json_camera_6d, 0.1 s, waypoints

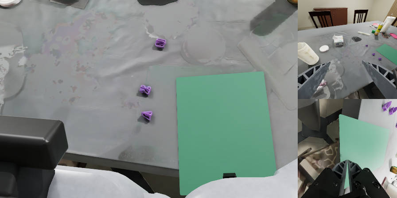R 177 202 792, 14 -19 97, -9 -98 -18, 0. L -437 -56 713, 50 -46 73, 85 41 -32, 82. Camera 858, -17 -35 -92
{"right": {"position": [0.177, 0.202, 0.792], "rotation": [-0.986, 0.064, 0.155, -0.092, -0.979, -0.181], "gripper": 0.000}, "left": {"position": [-0.437, -0.056, 0.713], "rotation": [0.151, -0.785, -0.601, 0.851, 0.412, -0.324], "gripper": 0.082}}

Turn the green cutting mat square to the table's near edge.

{"right": {"position": [0.176, 0.200, 0.793], "rotation": [-0.985, 0.068, 0.157, -0.096, -0.979, -0.180], "gripper": 0.041}, "left": {"position": [-0.437, -0.056, 0.713], "rotation": [0.151, -0.785, -0.601, 0.851, 0.412, -0.324], "gripper": 0.083}}
